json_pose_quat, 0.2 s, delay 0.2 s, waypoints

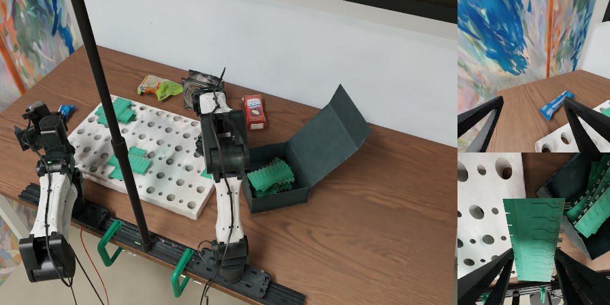R 284 -85 110, 5 -10 -99, -4 -99 10, 59. L 121 445 207, 36 93 -6, 93 -36 -6, 91. Camera -445 -429 1050, 61 26 -75, 40 -92 1
{"right": {"position": [0.284, -0.085, 0.110], "rotation": [0.049, 0.998, -0.019, 0.023], "gripper": 0.059}, "left": {"position": [0.121, 0.445, 0.207], "rotation": [0.405, -0.613, -0.394, -0.552], "gripper": 0.091}}

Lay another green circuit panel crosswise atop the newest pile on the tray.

{"right": {"position": [0.266, -0.009, 0.122], "rotation": [0.012, 0.999, -0.019, 0.040], "gripper": 0.048}, "left": {"position": [0.122, 0.444, 0.207], "rotation": [0.404, -0.615, -0.393, -0.551]}}
